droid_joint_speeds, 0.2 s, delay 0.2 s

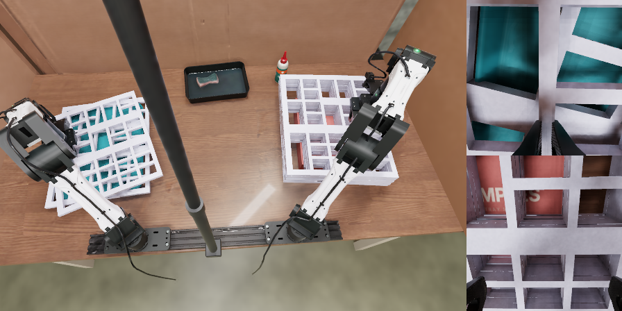R joints -40 116 115 -89 -4 -35, 306 -489 190, 5 0 -100, -9 -100 0, 93. L joints 40 122 93 -60 0 19, 314 512 54, 3 0 -100, 36 -93 1, 8. Camera -162 -45 873, 47 -2 -88, -5 -100 -1

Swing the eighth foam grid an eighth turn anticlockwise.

[0.00, 0.00, 0.00, 0.00, 0.00, 0.01, 0.00, -0.02, -0.22, -0.36, 0.14, -0.05, -0.73, 1.00]
